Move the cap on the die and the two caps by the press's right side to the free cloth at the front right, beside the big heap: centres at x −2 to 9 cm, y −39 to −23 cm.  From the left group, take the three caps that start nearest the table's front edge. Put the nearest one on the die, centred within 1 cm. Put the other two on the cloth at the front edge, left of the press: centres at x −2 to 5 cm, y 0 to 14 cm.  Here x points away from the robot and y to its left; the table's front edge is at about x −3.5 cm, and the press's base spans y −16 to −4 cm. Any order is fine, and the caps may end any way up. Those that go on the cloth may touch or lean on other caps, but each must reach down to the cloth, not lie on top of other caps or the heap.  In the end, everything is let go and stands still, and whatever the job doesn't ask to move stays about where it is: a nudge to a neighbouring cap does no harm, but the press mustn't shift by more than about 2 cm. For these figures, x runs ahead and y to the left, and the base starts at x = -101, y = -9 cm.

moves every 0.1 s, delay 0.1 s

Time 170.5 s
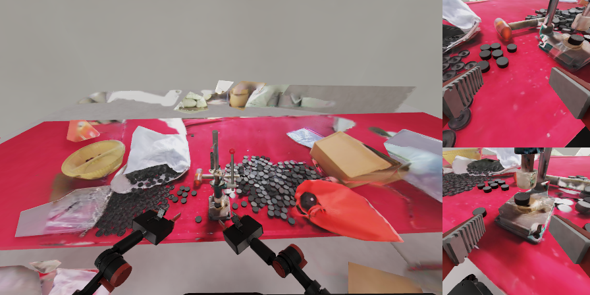C537 R497675349445538574581505558071e590637243 L437671352540547578589499455071e383635225 E500537

R491508530506496498500e504494544
R497504520504497499500e503495527
R499500508e501498510
hold
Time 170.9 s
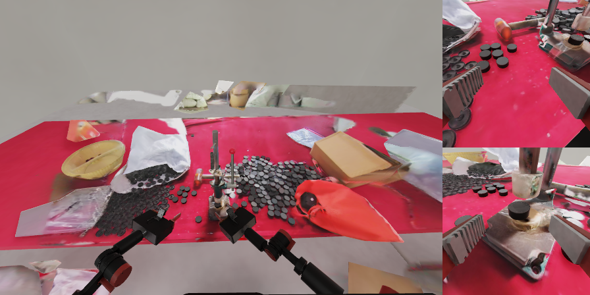C537 R495678358442534574579500562071e591636256 L437671352540547578589499455071e383635225 E500537

hold
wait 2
L503502501500501500500e498500503
L514507503502503498500e499501507
L526512505505505497500e502502511
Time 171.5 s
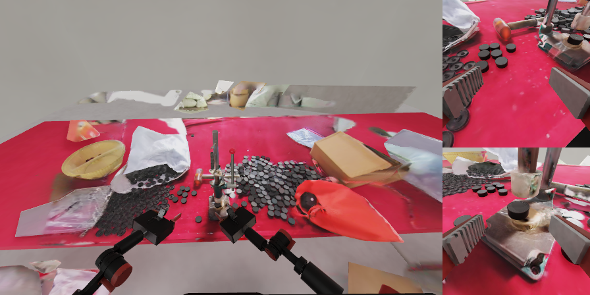C537 R495677358442534574579500562071e591636257 L439672352542546578588499453071e383635227 E500537

L535516505506507496500e504503514
L540518503507509495500e505503518
L539517500508509495500e505502518
L536515497508508495500e506502518
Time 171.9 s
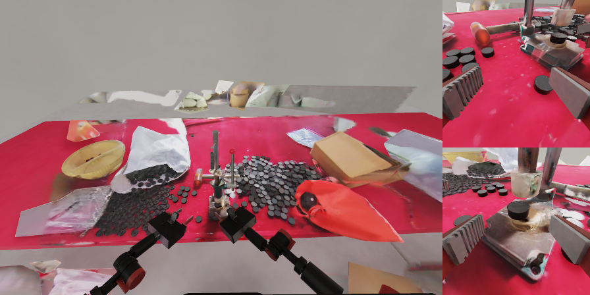C537 R495677358442534574579500562071e591636257 L455680353555534576581499442071e385636233 E500537

L530513495507507495500e505501516
L522509494505506496500e504501513
L512504496503504498500e502500508
L505501499e501500503
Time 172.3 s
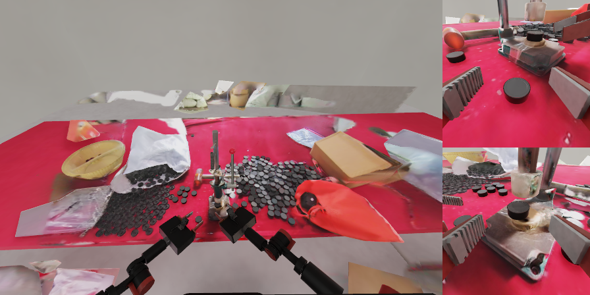C537 R495677358442534574579500562071e591636257 L465684351563525573576500435071e386636238 E500537

hold
hold
hold
hold
R496501505500500500477 L499502501500500500477
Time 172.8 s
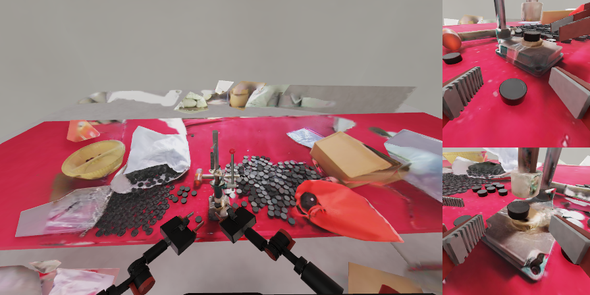C537 R495677358442534574579500562071e591636257 L465685351563525573576500435071e386636239 E500537

R493502510500501500477 L499504502500500500477
R492501511500500500486 L499504502500500500487
R492500510 L499503501
R492500511 L500505502
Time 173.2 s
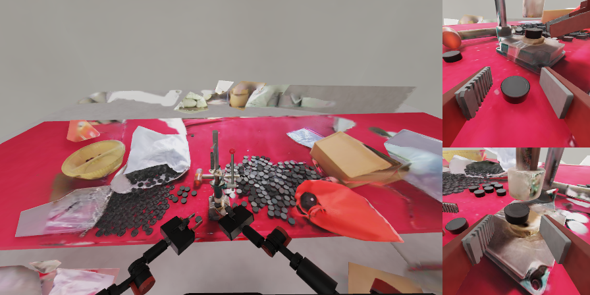C537 R493679362443535574579499561049e588635261 L465686351563525573576500435050e387636240 E500537

R491501511 L501508503
R491501511 L502508503
R492501510 L502506502
R495500506500500500478 L502504501500500500477
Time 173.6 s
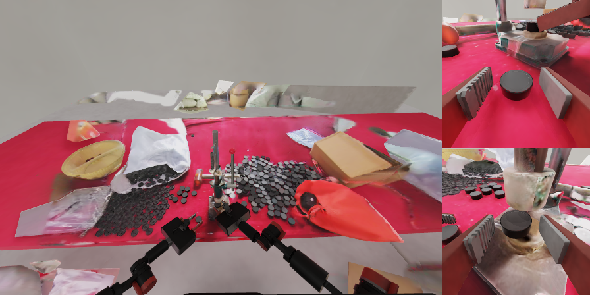C537 R489679367443535574579499561048e585633265 L466689352563525573576499435049e388636242 E500537

R498500503500500500478 L501502501500500500477
R499500501500500500487 L500501501500500500487
R499500501500500500493 L500501500500500500493
R503500497500500500493 L500500499500500500493
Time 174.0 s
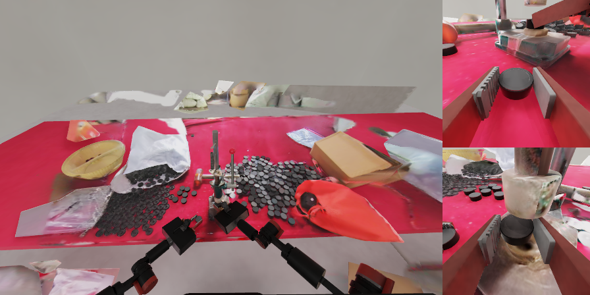C537 R489679368442534574579499561033e584633266 L466690353563525573576499435034e389636243 E500537

R507499493500500500493 L499499499500500500494
R507500492 L499499499500500500504
R507500493 L499499499500500500490
R506500494 L499499499
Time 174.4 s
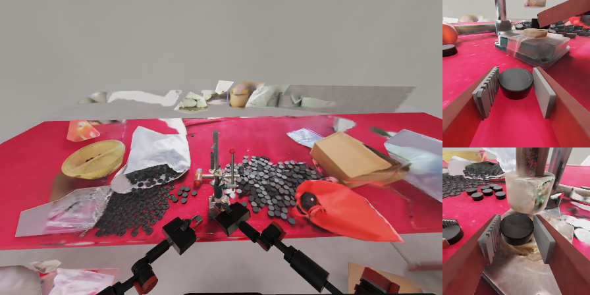C537 R490678365442534574579500562033e586634264 L466689353563525573576499435034e388636242 E500537

R505501495 L499499499500500500504
R505496494 L498495498
R506492493 L498491498500500500490
R507492492 L498490498500500500504
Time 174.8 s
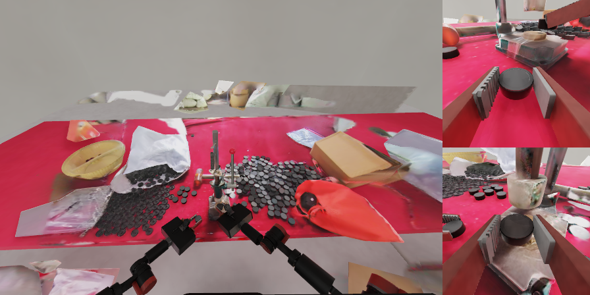C537 R493676362442534574579500562033e589635261 L465687352563524573576499435034e387636241 E500537

R507492491 L498489497
R506493493 L498491497500500500490
R503497497 L499497499
L500500500500500500504
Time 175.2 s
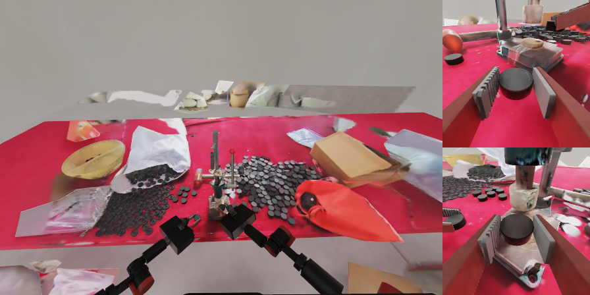C537 R495674360442534574579500562033e592636258 L465684351563524573576499435034e386636239 E500537

hold
L500500500500500500490
R510505496500502500490e504502491 L500500499500500500504
R535516487499505501490e516505473
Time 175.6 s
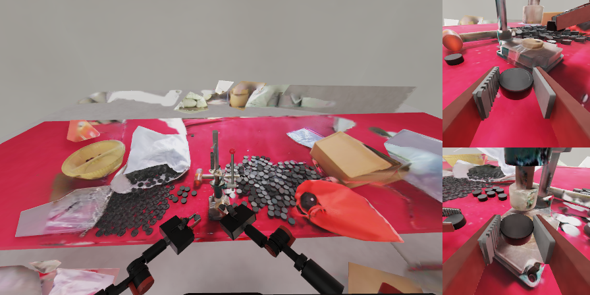C537 R496674359443534575579500561033e594636254 L465684351563524573576499435034e385636239 E500537

R562526475499507501504e530504455 L500500500500500500490
R576529467499509500500e537500446
R570523467500508499490e533496450 L500499500500500500504
R546513477500505499490e522495468
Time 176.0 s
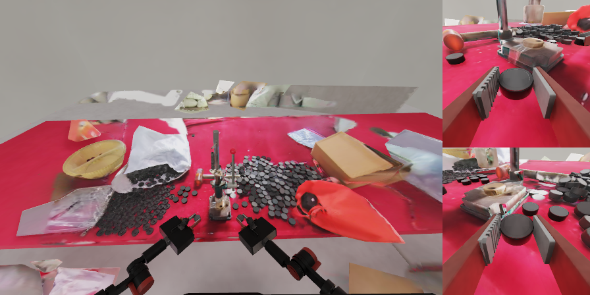C537 R525685347452534581586500551033e604637238 L465684351563524573576499435034e385636239 E500537

R517505490500502499504e509497487 L500500500500500500490
R502500498 L500501500500500500504
R500500500500500500490
L500499500500500500490
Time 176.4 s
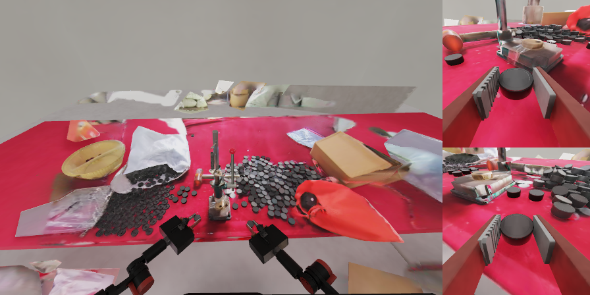C537 R530686345454535582587499549033e609636232 L465684351563524573576499435034e386636239 E500537

R499499500500500501504 L500500500500500500504
L521496511500501500500e513502513
R500500500500500500490 L561484529500505500490e534502539
L569475531500507499504e536499545
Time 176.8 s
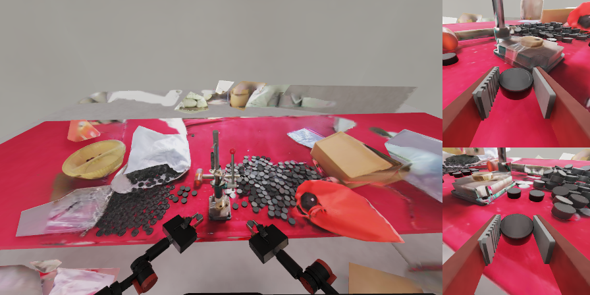C537 R530686345454535582587500550033e609636232 L476683356565526571574499432034e390636244 E500537

R500500500500500500504 L534483516501504500500e518498523
L506496504501501501490
R500500500500500500490
L500500500500500500504
